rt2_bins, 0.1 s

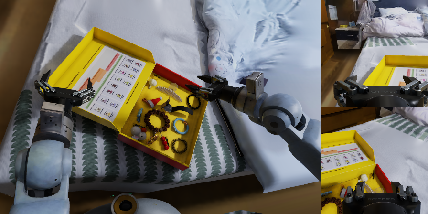R 510 -191 173, 69 34 -64, 53 -84 13, 60. L 533 205 146, 94 -16 -31, -17 -99 -1, 103. Camera 156 204 718, 39 -39 -84, -17 -92 35

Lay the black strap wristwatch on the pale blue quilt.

0 126 128 127 121 137 136 136 128 128 128 128 128 128 0
